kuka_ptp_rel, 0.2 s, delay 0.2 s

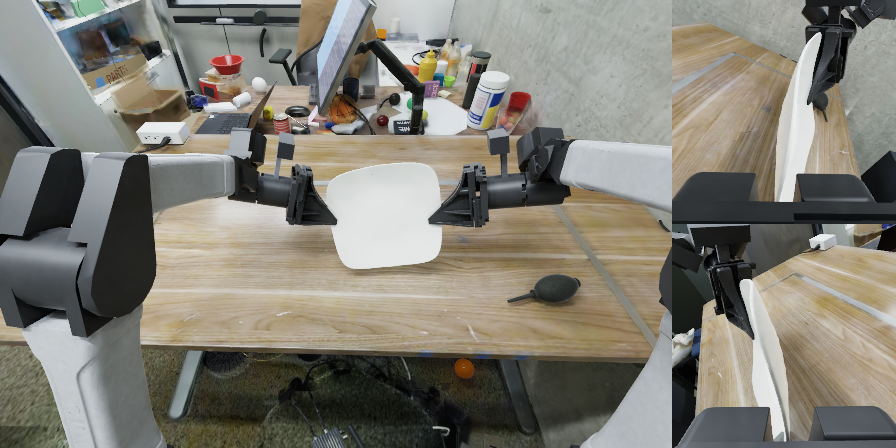R joints -7 112 84 -41 -68 -46, 409 -153 134, 24 91 -34, 87 -36 -35, 3. L joints -7 119 85 -21 70 33, 422 46 119, 8 -96 -27, -93 -17 33, 3. Camera 13 24 542, 69 2 -73, 2 -100 -1

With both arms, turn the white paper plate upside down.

R: PTP_REL {A1 -0.97, A2 -2.21, A3 -3.27, A4 3.37, A5 0.55, A6 -5.52}
R: GRIP(0.0)
L: PTP_REL {A1 -1.22, A2 0.38, A3 -0.09, A4 2.17, A5 -0.07, A6 6.14}
L: GRIP(0.0)
